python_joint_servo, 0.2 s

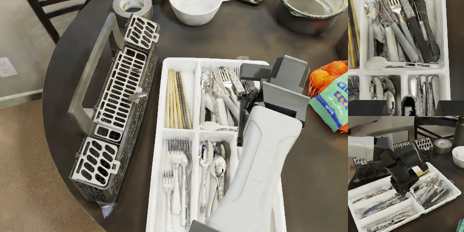R joints -15 125 114 -57 -10 -17, 464 -106 118, 41 8 -91, 8 -100 -5, 16. Camera 146 -12 759, 49 10 -87, 17 -99 -1
arm.servo_j([-0.263, 2.177, 1.989, -0.994, -0.183, -0.298])
arm.gripper.move(0.016)

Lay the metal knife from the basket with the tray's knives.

arm.servo_j([-0.276, 2.419, 2.244, -1.144, -0.095, -0.361])
arm.gripper.move(0.010)
